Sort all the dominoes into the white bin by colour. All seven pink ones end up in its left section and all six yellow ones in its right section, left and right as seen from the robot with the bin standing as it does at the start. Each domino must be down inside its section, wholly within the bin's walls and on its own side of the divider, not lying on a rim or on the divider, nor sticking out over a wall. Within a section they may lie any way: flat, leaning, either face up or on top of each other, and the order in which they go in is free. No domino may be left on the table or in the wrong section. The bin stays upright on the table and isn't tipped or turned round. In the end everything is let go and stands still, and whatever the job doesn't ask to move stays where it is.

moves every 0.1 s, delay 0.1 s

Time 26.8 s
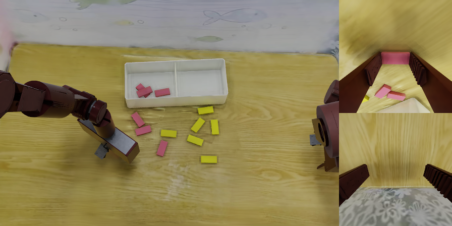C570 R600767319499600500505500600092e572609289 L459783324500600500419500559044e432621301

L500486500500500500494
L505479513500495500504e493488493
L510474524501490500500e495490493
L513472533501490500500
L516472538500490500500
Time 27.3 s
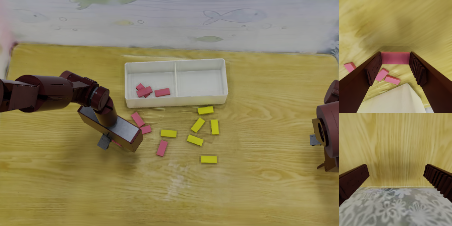C570 R600767319499600500505500600092e572609289 L462772333500600500413500550044e431618298

L517473540500490500500
L517474539500490500500
L517474538500490500500
L516475536500490500500
L509486521500495500500e499505505
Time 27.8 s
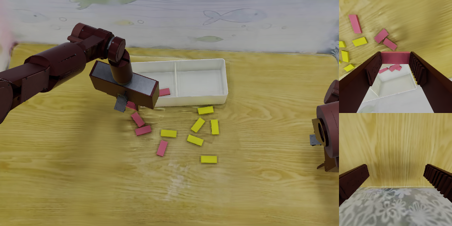C570 R600767319499600500505500600092e572609289 L472757354500600500405500531044e434618297

L502497505e495501504
hold
hold
hold
L506512516504496498500e498510510
L520539549511489493500e494536531
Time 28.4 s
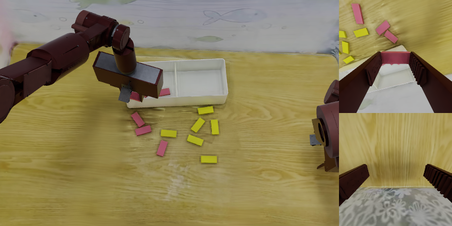C570 R600767319499600500505500600092e572609289 L474758358501600503404500528044e433623301

L530558569515485489500e492556543
L524548552512488490500e493549533
L510524519504495495500e497523514
L501505503
hold
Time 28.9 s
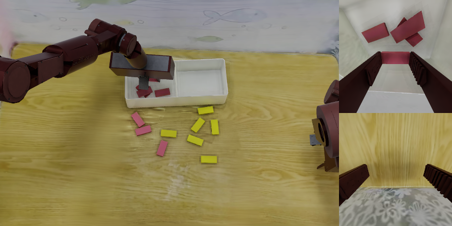C570 R600767319499600500505500600092e572609289 L484775378512597519401510513044e431638313

hold
hold
L500506500
L500511500
L500507500500500500514
L501501499500500500514
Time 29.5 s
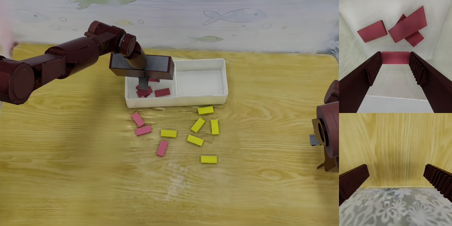C570 R600767319499600500505500600092e572609289 L484778378512597519401510513052e433638312

L500493500500500500505
L500486500
L497478491500493499481
L495473481499487498481
L493472472499487498493
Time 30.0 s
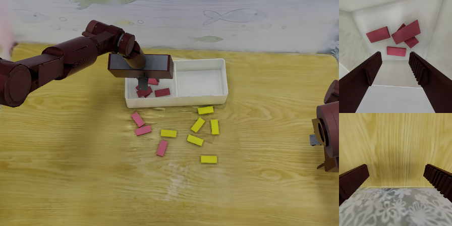C570 R600767319499600500505500600092e572609289 L483770374512597519401512503041e433631307

L491472465499487497500
L490472465499486497500
L490474463498486497500
L491474464499487497500
L491475466499486498500
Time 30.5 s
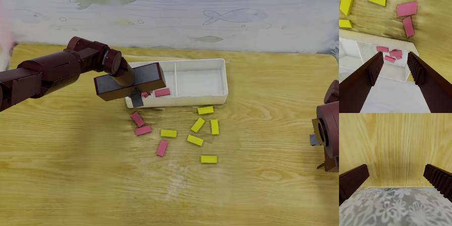C570 R600767319499600500505500600092e572609289 L477757354512597519404516476040e431614295

L495485481499492499500
L499495498e494496498
Le495500503
hold
hold
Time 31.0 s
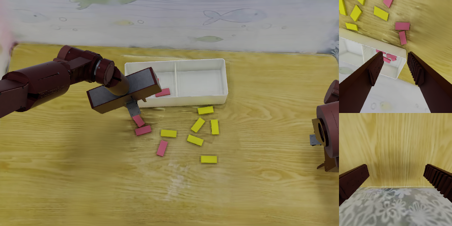C570 R600767319499600500505500600092e572609289 L475753349512597519406517469040e431611291

hold
L498516500496495501500e507512511
L495552498487484504500e523539531
L497577491482477507500e534561541
L501564487486483507500e529554531
L502528491494494503500e512524512
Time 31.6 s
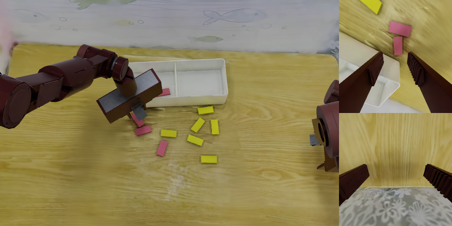C570 R600767319499600500505500600092e572609289 L474777346501600501417501444040e439624299

L501506498
hold
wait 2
L501506499
L502511499
L501510499
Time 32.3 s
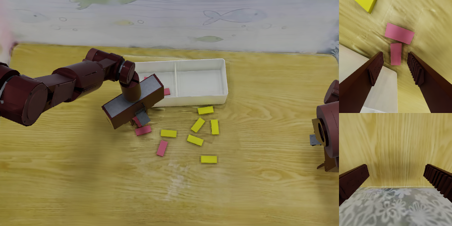C570 R600767319499600500505500600092e572609289 L475780346500600500418501443040e442630302

L500508499
L500505500
L500504500e493504506
L500502500500500500473e492503506
L500501500500501500473
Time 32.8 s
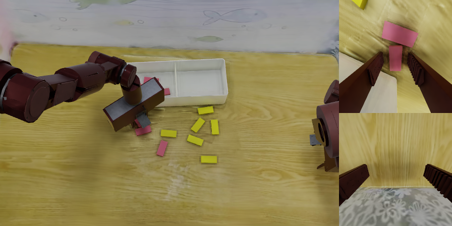C570 R600767319499600500505500600092e572609289 L475783346500600500418500443022e441632304

L501500500500500500491
L500500500500500500494
L500493499500500500494
L500486499500500500494
L500474498500500500504e490482493
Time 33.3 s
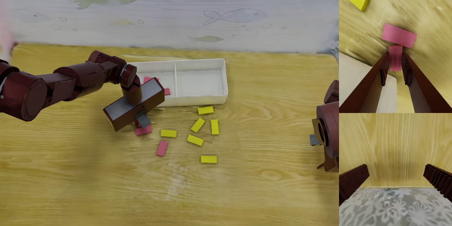C570 R600767319499600500505500600092e572609289 L475780346500600500418500443019e439629303

L500464496e487475489
L500457502
L500453508
L501459521
L501466534
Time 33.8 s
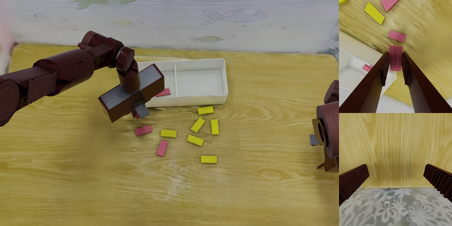C570 R600767319499600500505500600092e572609289 L475759349500600500418500443019e434620299

L501472538
L501476537
L501487521e493507509
L500497505e494502505
hold
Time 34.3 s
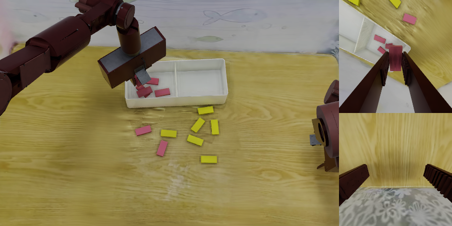C570 R600767319499600500505500600092e572609289 L476749363500600500418501443019e432622302

hold
hold
L500516503e500510508
L501550509e500533525
L501575509e499551535
L501563504e499544527
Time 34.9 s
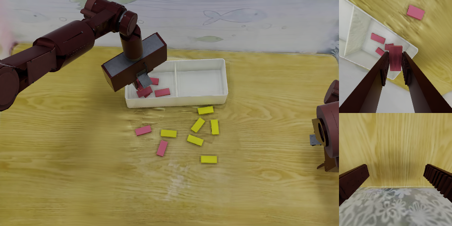C570 R600767319499600500505500600092e572609289 L476767366500600501418501443019e432629307

L500530499e500521512
L500506499
hold
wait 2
L500505500
L500511500
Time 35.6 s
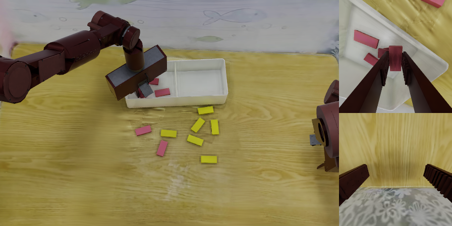C570 R600767319499600500505500600092e572609289 L477775366501600500418501443019e432638313

L501507500500500500514
L500501500500500500514
L500493500
L501486500
L501474501
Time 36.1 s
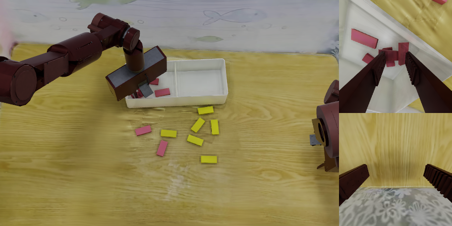C570 R600767319499600500505500600092e572609289 L477774366500600500418500443032e433636311

L501464501
L495464488500500500513
L488469474500500500513
L492482484
L499494498
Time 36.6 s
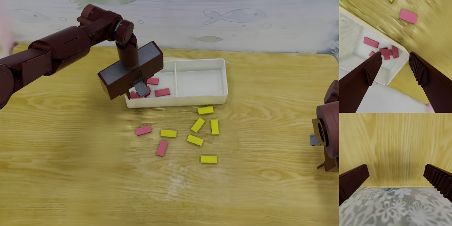C570 R600767319499600500505500600092e572609289 L474758360500600500417500444045e430625305

hold
hold
L494501501e499499500
L479502505e495497499
L460502509499501501500e491496499
L446502512e487495499
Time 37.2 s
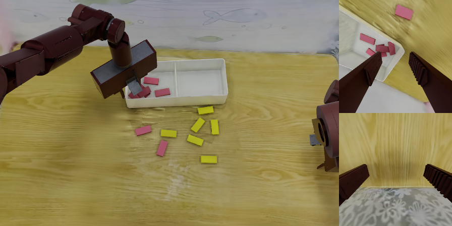C570 R600767319499600500505500600092e572609289 L465759362500600499417499445045e427623304

L436501514e484494499
L434499513e484493498
L441497511501498500500e485494498
L451497509e488495498
L470497505e493497499
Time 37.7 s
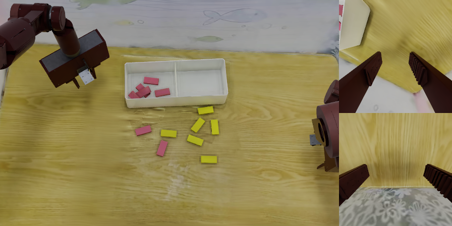C570 R600767319499600500505500600092e572609289 L434759369500600500417500444045e421620304

L489499502e497498499
hold
hold
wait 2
R497501501500497500500e500500500
R487503504499490501500e498502502
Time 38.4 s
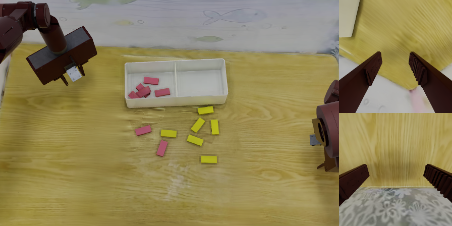C570 R600767319499600500503500600092e572610289 L431759370499600500418500443045e419620304

R475505507498481501500e495505503
R464508510497472501500e493507505
R454510513497465502500e491509506
R447510514497461502500e490510506
R442509515498458501500e488511506
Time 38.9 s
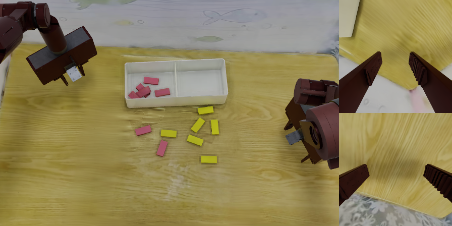C570 R579771326498600494450504587092e568613291 L431759370499600500418500443045e419620304

R439508515500456501500e487511506
R436506516501457502500e488512506
R437504515502459501500e488512506
R440503514503463501500e488512505
R445501513503467501500e489511504
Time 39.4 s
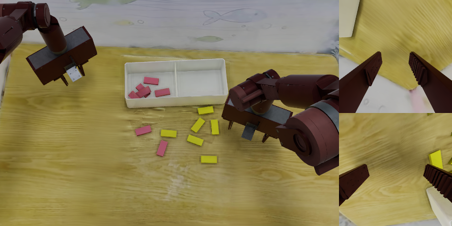C570 R546774336500600496403501525092e563619294 L431759370499600500418500443045e419620304

R454499510503474501500e491509503
R465498507503481501500e493506502
R480499504502489500500e496504501
R493500501500496500500e498502501
hold
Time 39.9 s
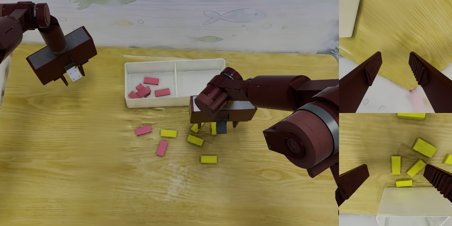C570 R531773340500600500400500494092e559622295 L431759370499600500418500443045e419620304

hold
hold
hold
R500502500e503501502
R501507498e512506510
R503512498499500499500e522512518
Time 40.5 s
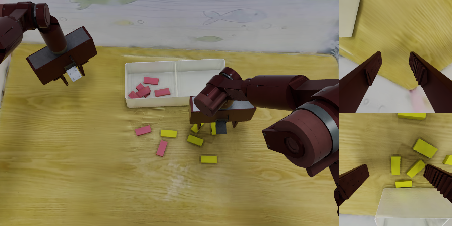C570 R531774340500600500400500494092e562624298 L431759370499600500418500443045e419620304

R503514500e528517522
R501514502e530519522
R500511504501500501500e526517518
R499507503e517511511
R499502502e507504504
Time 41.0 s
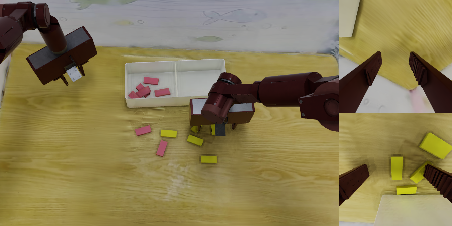C570 R531780341500600500400500495092e573631306 L431759370499600500418500443045e419620304

hold
hold
hold
hold
R500501501500500500460
R500502501500500500460
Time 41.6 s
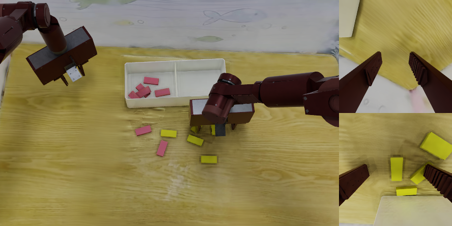C570 R531781340500600499400500494070e575632307 L431759370499600500418500443045e419620304

R500502501500500500467
R499502502500500500481e513508507
R499502502500500500493e516510508
R499502501
R500502501
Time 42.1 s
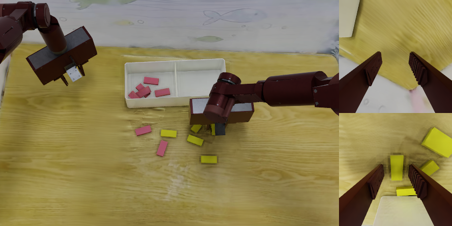C570 R531782341500600499400500495040e579635309 L431759370499600500418500443045e419620304

R500502500
R500502500e510507505
R500502500e512508506
R500503501
R500503500
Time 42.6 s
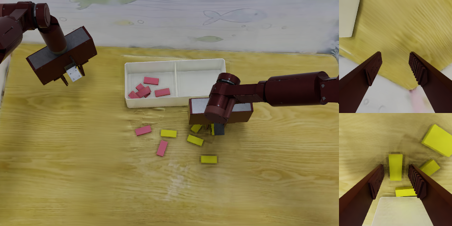C570 R531783342500600500400500494039e582637310 L431759370499600500418500443045e419620304

R500502500
R500502500e508507504
Re510508505
R500501501
R500502500
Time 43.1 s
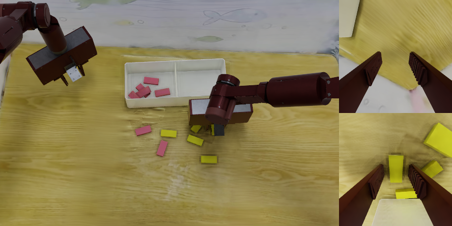C570 R531784342500600500400500494039e584639311 L431759370499600500418500443045e419620304

R500502501
R500500500
R500500500
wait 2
R500499500500500500474
R500498500500499500474
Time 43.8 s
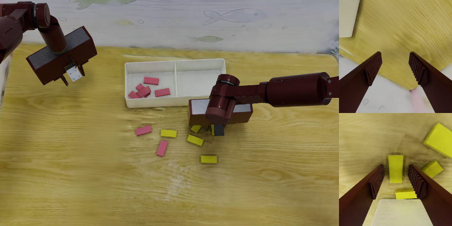C570 R531783342500600500400500495022e584640311 L431759370499600500418500443045e419620304

R500498500500499500491
R500499500500500500494
R500493500500500500494e510500500
R500486500500500500494e513497499
R500472504500500500504
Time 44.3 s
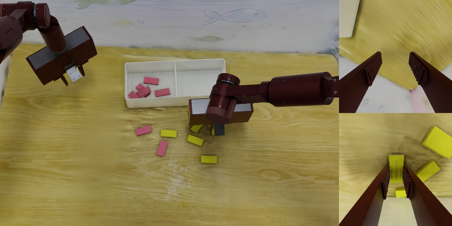C570 R531781341500600499400500494019e586639311 L431759370499600500418500443045e419620304

R499462507
R497461521
R495463535
R494467540
R494470543
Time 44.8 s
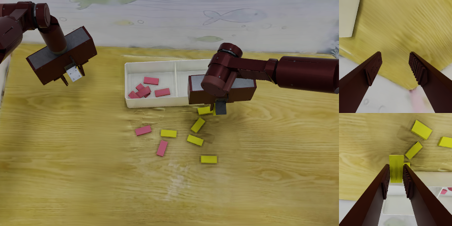C570 R530761355501600500400501493019e589635309 L431759370499600500418500443045e419620304

R494473541
R495474541
R496485523
R499497506
hold
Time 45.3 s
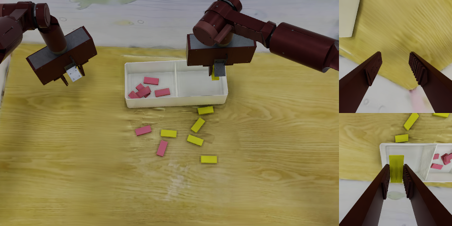C570 R529751370500600500400500494019e587640311 L431759370499600500418500443045e419620304

hold
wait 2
R500516501e502511505
R500553503e504537516
R499580499e505557521
R500567496e504548515
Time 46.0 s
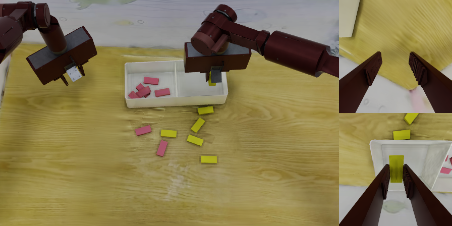C570 R528771370501600500400501493019e587648315 L431759370499600500418500443045e419620304

R500531496e502522506
R500506499
hold
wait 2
R500506500
R500511500
